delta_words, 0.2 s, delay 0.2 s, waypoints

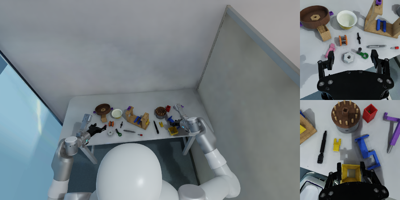R 190 1012 603, -31 78 55, 89 5 44, 38. L -329 942 528, 30 55 78, 95 -15 -26, 71. Camera 1142, 1 78 63, 100 -1 0

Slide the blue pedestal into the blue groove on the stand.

R right 14 down 68 away 57 tipnear 9 ccw 14 tipright 9 close 1 L right 1 tipaway 0
